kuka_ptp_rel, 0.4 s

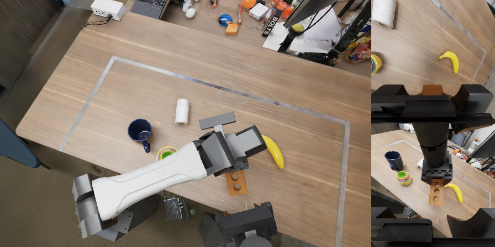R joints 47 39 52 -57 18 2, 158 -154 191, 69 29 -67, 54 -82 20, 74. L joints -49 112 108 -64 -4 -77, 272 -108 158, 29 -22 -93, 43 -84 33, 44. Camera 160 2 770, 30 10 -95, 32 -95 0

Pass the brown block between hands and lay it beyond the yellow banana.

L: PTP_REL {A1 0.07, A2 0.37, A3 0.49, A4 -0.35, A5 0.11, A6 0.07}
L: GRIP(38.7)
